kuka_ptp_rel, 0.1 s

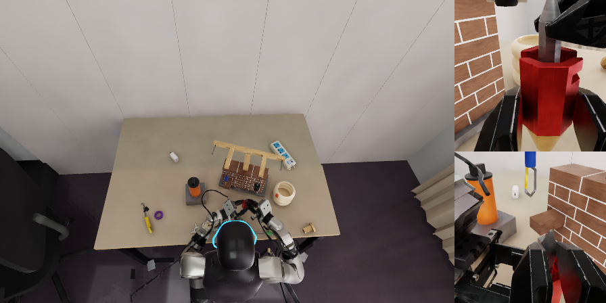R joints -7 -39 -7 -42 47 42 20, 285 -71 173, 68 71 -16, 72 -70 -4, 12. L joints -24 11 -26 -12 -18 19 -31, 289 -67 124, 44 -90 -1, -90 -44 0, 34. Camera -128 33 1189, 56 0 -83, 4 -100 3

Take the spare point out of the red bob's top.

R: PTP_REL {A1 -0.57, A2 -0.20, A3 -0.53, A4 -0.19, A5 0.80, A6 0.76, A7 -0.37}
R: GRIP(0.0)
L: GRIP(0.0)
